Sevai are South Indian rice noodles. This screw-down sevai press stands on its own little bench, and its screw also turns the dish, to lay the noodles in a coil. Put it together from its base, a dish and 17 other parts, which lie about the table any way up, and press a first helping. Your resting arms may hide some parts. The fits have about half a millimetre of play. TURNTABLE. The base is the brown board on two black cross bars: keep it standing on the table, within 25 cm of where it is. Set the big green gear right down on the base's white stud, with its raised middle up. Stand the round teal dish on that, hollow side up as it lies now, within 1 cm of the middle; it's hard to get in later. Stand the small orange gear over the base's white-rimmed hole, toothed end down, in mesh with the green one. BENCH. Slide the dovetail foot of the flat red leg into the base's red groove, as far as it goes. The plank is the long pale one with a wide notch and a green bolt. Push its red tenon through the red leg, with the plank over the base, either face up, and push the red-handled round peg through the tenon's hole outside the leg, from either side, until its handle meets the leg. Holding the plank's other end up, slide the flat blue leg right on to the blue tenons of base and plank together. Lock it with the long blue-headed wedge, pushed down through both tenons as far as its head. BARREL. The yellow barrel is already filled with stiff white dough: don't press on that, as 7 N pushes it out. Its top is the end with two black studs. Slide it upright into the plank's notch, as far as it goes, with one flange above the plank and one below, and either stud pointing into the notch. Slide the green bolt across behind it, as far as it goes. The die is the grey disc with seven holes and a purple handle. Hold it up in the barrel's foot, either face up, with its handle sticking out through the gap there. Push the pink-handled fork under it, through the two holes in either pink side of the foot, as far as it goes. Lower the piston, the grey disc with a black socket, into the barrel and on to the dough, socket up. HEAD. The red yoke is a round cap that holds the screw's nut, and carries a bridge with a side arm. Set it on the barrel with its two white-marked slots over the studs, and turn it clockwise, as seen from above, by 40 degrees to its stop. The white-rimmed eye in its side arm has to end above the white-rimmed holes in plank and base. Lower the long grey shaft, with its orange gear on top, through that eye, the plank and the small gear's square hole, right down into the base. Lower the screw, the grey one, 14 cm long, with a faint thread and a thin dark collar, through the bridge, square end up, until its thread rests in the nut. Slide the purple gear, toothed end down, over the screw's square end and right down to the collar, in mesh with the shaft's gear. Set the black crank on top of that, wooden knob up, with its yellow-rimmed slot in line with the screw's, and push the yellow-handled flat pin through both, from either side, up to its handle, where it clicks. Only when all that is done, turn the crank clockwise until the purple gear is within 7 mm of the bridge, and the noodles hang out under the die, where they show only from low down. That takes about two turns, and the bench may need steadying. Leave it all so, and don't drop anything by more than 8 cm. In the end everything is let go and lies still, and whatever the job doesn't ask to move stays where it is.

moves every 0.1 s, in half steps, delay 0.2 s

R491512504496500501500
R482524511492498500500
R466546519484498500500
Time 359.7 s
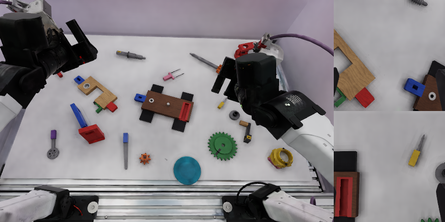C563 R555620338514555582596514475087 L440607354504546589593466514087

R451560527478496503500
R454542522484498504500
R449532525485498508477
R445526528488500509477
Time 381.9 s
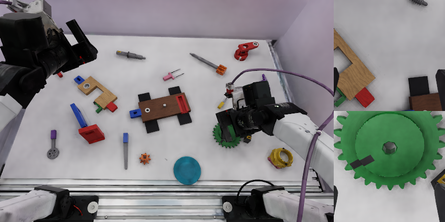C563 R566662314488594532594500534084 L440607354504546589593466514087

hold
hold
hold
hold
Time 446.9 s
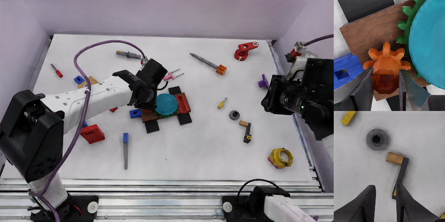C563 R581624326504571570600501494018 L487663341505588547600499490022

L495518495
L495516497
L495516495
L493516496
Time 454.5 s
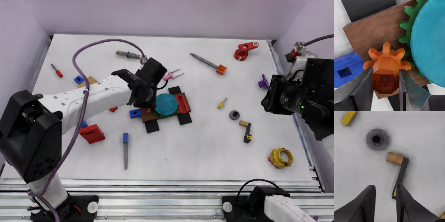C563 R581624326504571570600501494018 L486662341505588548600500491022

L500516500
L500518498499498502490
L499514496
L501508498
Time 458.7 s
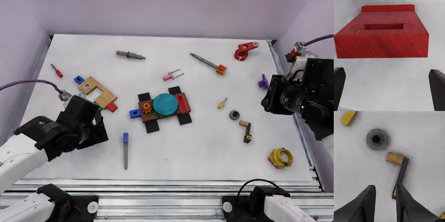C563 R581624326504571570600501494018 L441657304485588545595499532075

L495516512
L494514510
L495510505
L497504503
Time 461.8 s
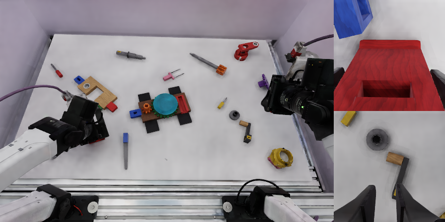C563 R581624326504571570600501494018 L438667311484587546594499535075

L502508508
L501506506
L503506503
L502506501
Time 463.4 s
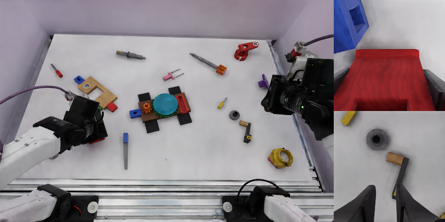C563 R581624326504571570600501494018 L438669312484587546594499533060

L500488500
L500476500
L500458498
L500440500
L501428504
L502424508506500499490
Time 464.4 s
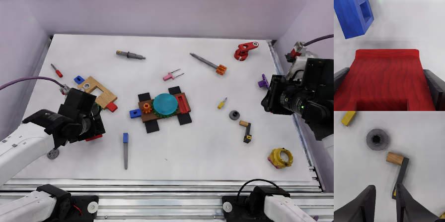C563 R581624326504571570600501494018 L438661312484588545594500533060

L504476507506500499490
L504474509508500498490
L502476510508498498490
L502482508506498499490
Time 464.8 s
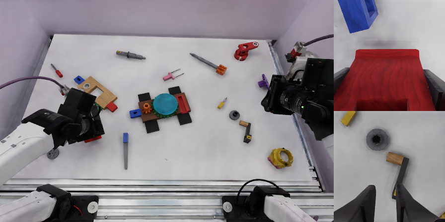C563 R581624326504571570600501494018 L437661311483588544594501533060

L499492504
hold
hold
hold
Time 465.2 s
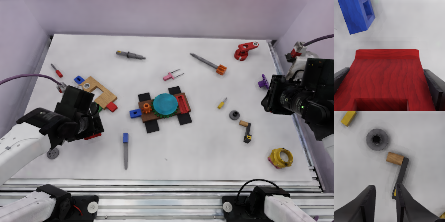C563 R581624326504571570600501494018 L438658312484587546594499533060

hold
R516496496 L513492503498506500490
R529494493498500499500 L526484504498512500490
R555486489 L549474508496524501490
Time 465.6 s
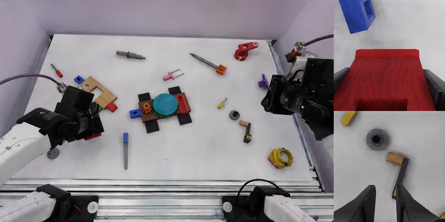C563 R582624326504571570600501494018 L438658312484587546594499534060

R570480483495496497500 L570472507494536501490
R580474482496492499500 L580476505490542502490
R578474481496488499500 L581480503490546502490
R562480483498484499500 L569488497488542501490
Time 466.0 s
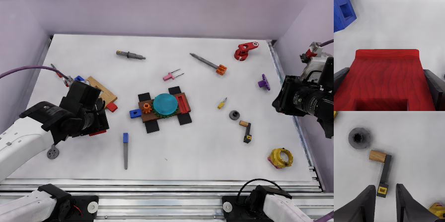C563 R592622324508572569599500488018 L445653315489587548597498525060

R555482482500482500500 L575490496488546501490
R557480482502482500500 L582490496488550501490
R544480487502484501500 L571494497490544500490
R539482490504486501500 L578494497492548500490
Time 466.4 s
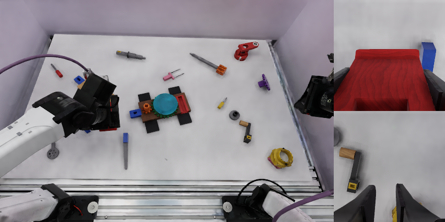C563 R605619321509573568599500487018 L455649316497588548600500508060

R527484493504484501500 L582496498492550502490
R516486496504486501500 L569498497492544502490
R508488498504488501500 L578500499494548499490
R492492502502488501500 L580502499494550499490
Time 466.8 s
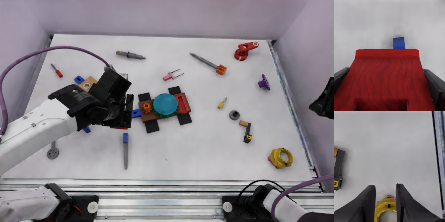C563 R614617319508572569599499489018 L466647318505589546599500488060

R488494501503490503500 L570500499496544499490
R488494503502492501500 L582502500496548499490
R490494502502492501500 L587506501496552499490
R492494502502494501500 L573504503497544497490
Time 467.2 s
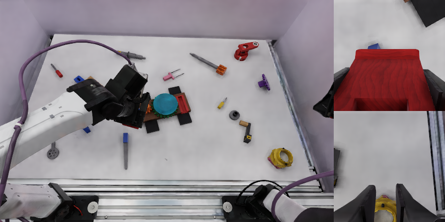C563 R615617319507571570600499491018 L476646319512590542596501471060

R496494501 L583508502497550497490
R496498501 L587510501497552497490
L577506504499546496490
L587512501499550494490
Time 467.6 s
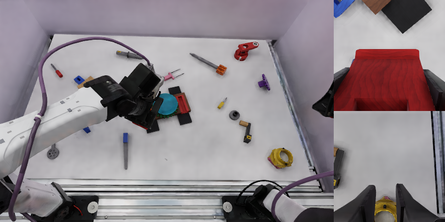C563 R614616319505570571600500494018 L485647320519590538589501455060

L589516501499552494490
L579510503501546494490
L591516502502550491490
L593520500502554491490
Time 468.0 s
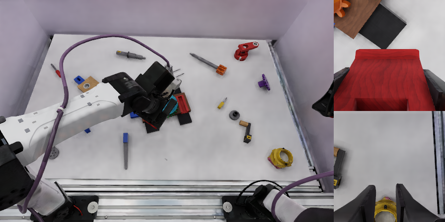C563 R614616319504570571600500494018 L496648322525591534579501439060

L583514502502546491490
L592520504502550491490
L595524501502552491490
L583518502502548491490
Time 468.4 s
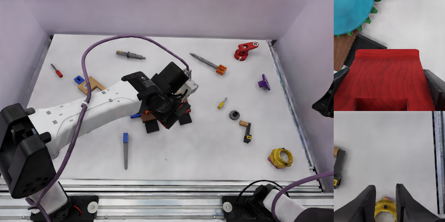C563 R614616319504570571600500494018 L506651323531590529567501426060

L590526498501550489490
L590530496501552489490
L584526498501548489490
L578536499501544489490
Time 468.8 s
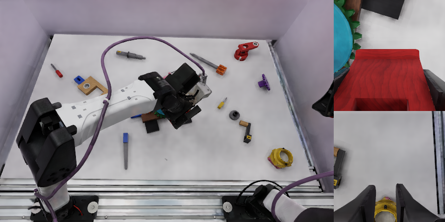C563 R614616319504570571600500494018 L515655325536590524553501415060

L564538499501540489490
L558538500501536489490
L554534501501532487490
L547522499501526487490
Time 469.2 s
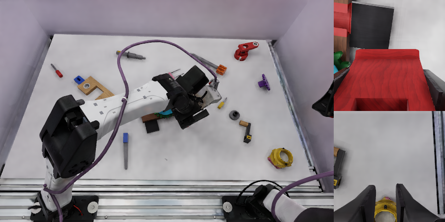C563 R614616319504570571600500494018 L523660326540590518540501408060

L537514501499522488490
L530508505500518490490
L525506510500516490490
L519510512500514490490
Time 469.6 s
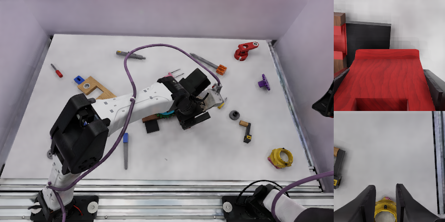C563 R614616319504570571600500494018 L526664327542589516533501406060

L515514511498512492490
L514514513498512492490
L512514514498510492490
L513510509498510490490
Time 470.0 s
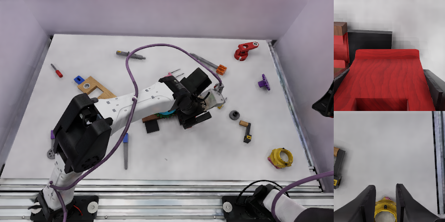C563 R614616319504570571600500494018 L527665328543589515531501405060

L516506504498510490490
L518504500498510490490
L518504498498510490490
L516504498498510490490
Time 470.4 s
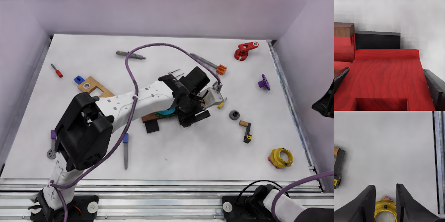C563 R614616319504571571600500494018 L527666330543589515531502405060

L514506499498510492490
L508506498497508497490
L504508499
L500504498
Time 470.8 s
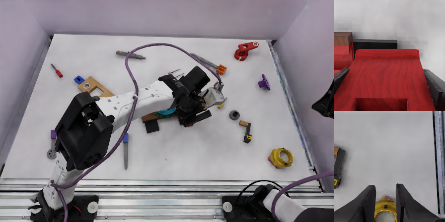C563 R614616319504571571600500494018 L529666330547587514528500404060

hold
L498496499
hold
hold
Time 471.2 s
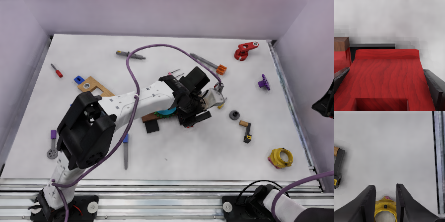C563 R614616319504571571600500494018 L529667330547587512526499403060

hold
hold
hold
hold
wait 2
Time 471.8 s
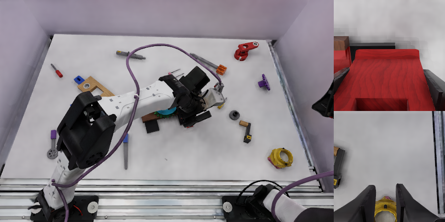C563 R614616319504571571600500494018 L529667330547588512526499403060

hold
L501496506501498498490
L502496508
L501496512
L500496516
L498496519
L496500517
L493508514
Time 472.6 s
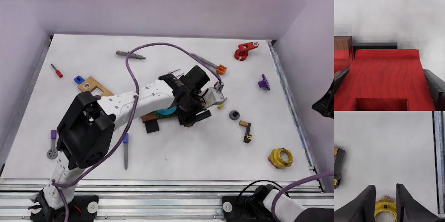C563 R614616319504571571600500494018 L529666331547587512527499404060

L492510516
L491510521
L490510527
L491510531
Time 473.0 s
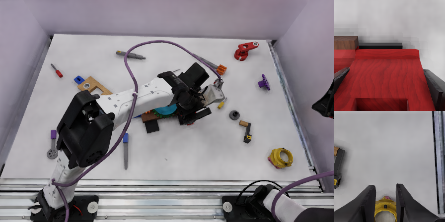C563 R614616319504571571600500494018 L529665332548587512527498404060

L490510535506498501490
L490510535508498500490
L490510535509498502490
L492512533511498501490
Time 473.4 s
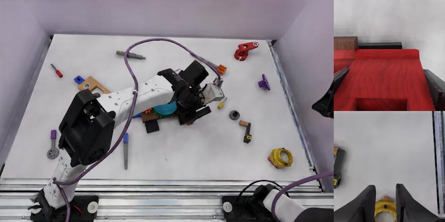C563 R614616319504571571600500494018 L529665332549587509526495404060

L492512533511498501490
L492512533511498501490
L492510533511498501490
L492510533511498501490
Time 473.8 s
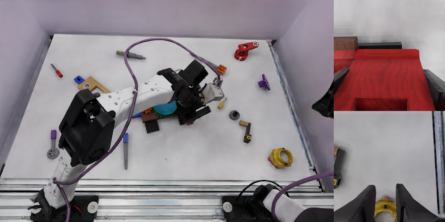C563 R614616319504571571600500494018 L529664332549587508526495403060

L493510531509496502490
L493508529508496500490
L493504522506496501490
L495500514504496501490
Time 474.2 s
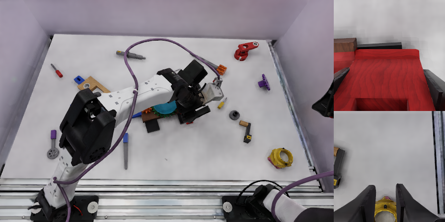C563 R614616319504571571600500494018 L529666334549587509525496403060

L495500503
L497500495
L498500492
L498500490
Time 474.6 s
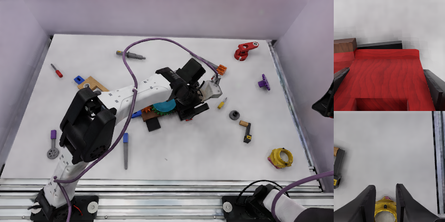C563 R614616319504571571600500494018 L528666337549586513526499403060

L498500490
L498500492
L498500492
L498500492
L498500492
L498500492
L502500485
L507500480500498500490
L513496478
L514496474497496497490
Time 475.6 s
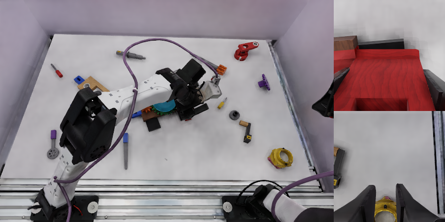C563 R614616319504571571600500494018 L528666337548587514527501404060

L517496469493494498490
L517496467491494496490
L518496463491494496490
L517496459489492497490
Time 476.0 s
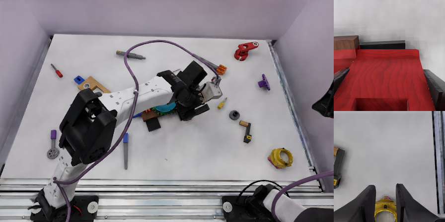C563 R614616319504571571600500494018 L528667338546587518531503405060

L517496459489494499490
L515496459489496499490
L514496457489500499490
L514496457489502497490
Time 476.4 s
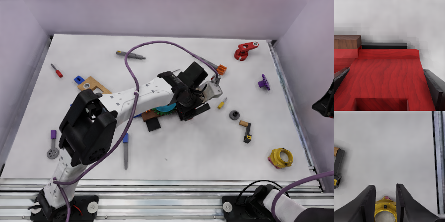C563 R614616319504571571600500494018 L528667338545586521536504407060

L514498457489504497490
L514496457487504497490
L512498458487504499490
L513498460487504499490
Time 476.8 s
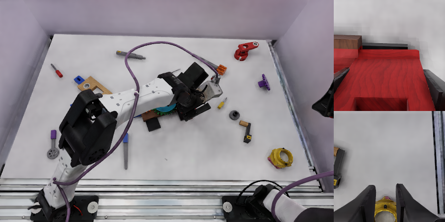C563 R614616319504571571600500494018 L528667338545586523538504407060

L509498463489504499490
L510498465489506499490
L507498469489508499490
L502496493495506497490
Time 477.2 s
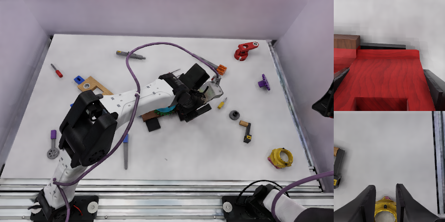C563 R614616319504571571600500494018 L529667335544587522539503408060

L496494516
L495496522
L498496519
L498496517
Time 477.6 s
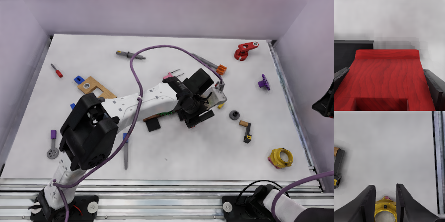C563 R614616319504571571600500494018 L531667330545588516536499407060

L500496516
L500496516506500501490
L500496516506500501490
L499496515506498501490
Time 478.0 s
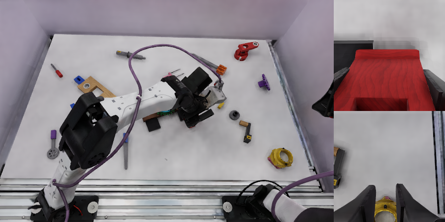C563 R614616319504571571600500494018 L531667330546588514535497406060

L499496515506498501490
L501496514506498499490
L504496509
L507496504
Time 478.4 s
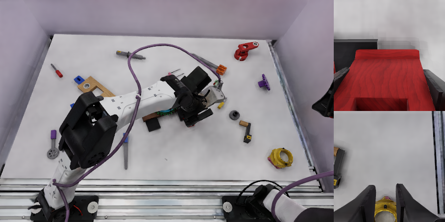C563 R614616319504571571600500494018 L530667331545588515535498406060

L507496504
L509496504
L507496502
L506498501
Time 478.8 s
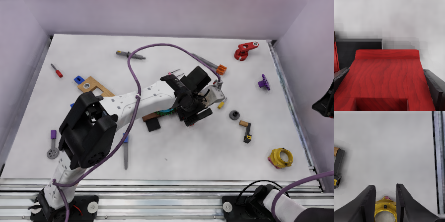C563 R614616319504571571600500494018 L530667332545588516536499407060

L504498499
hold
hold
hold
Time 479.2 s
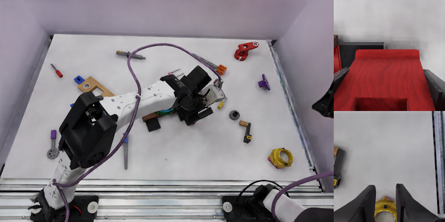C563 R614616319504571571600500494018 L530666332546587517536500407060

L497500503
L496500509
L495500512
L494500516
L490502519
L490504519
L490510511
L493514504495502503490
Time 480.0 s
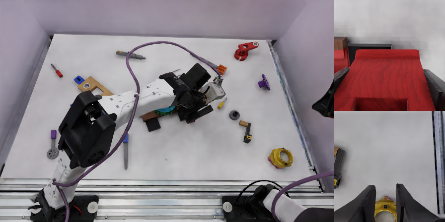C563 R614616319504571571600500494018 L530665335547586519536501407060

L493520496493502506490
L494520493493502506490
L492522494493502506490
L492524492493502506490
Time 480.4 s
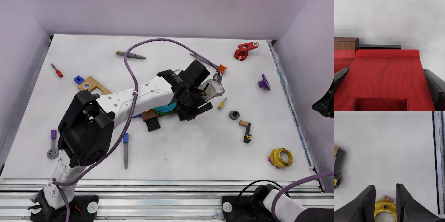C563 R614616319504571571600500494018 L530663337548585520536502407060

L492526494493502506490
L494522493493502504490
L497514497
hold
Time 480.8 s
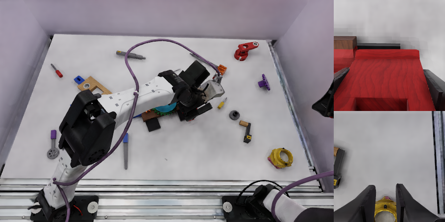C563 R614616319504571571600500494018 L529665336546587519536501407060

L502494501
L502496500
hold
hold
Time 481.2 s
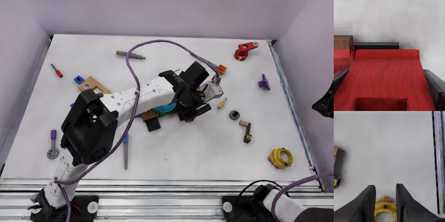C563 R614616319504571571600500494018 L529666336546587517535499406060

L498498500
L497498503501502498490
L496498507
L494498510
L491498515
L492498516500502500490
L494498518
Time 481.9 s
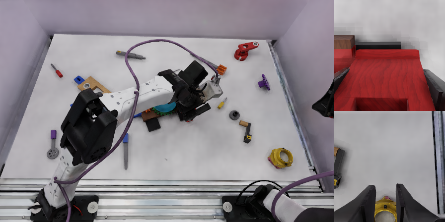C563 R614616319504571571600500494018 L528666337546587516535499406060

L493498522
L490502525502498501490
L489500531504496501490
L491498529506496501490
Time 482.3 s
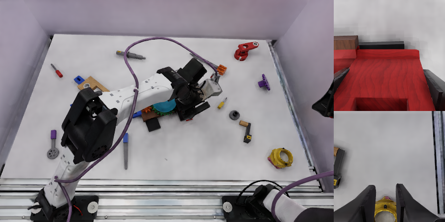C563 R614616319504571571600500494018 L528666337547587514533497406060

L492498525506496501490
L494498516506498501490
L496498516504498501490
L496498516504498501490
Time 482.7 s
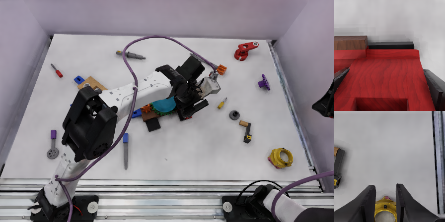C563 R614616319504571571600500494018 L528666340548587514533497406060

L496498516504496501490
L495498514504496501490
L497498511
L497498511
L498498509
L498498509
L498498507
L499498506
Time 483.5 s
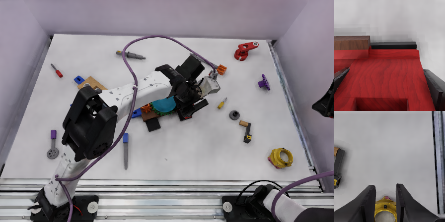C563 R614616319504571571600500494018 L527666340548587515534497406060

hold
hold
hold
hold
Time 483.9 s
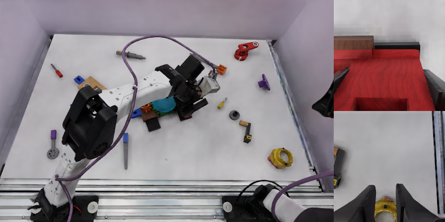C563 R614616319504571571600500494018 L527666341547587516534498406060

hold
L501498498500500500514
L501498498500500500508
L498500507500500500508
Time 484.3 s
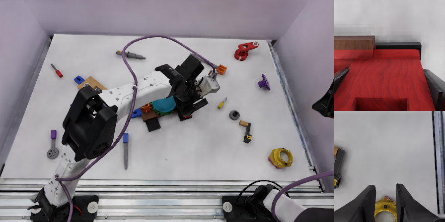C563 R614616319504571571600500494018 L527666341547587516534498406060

L495502512
L493506514496504499500
L491508521496504501500
L487508530
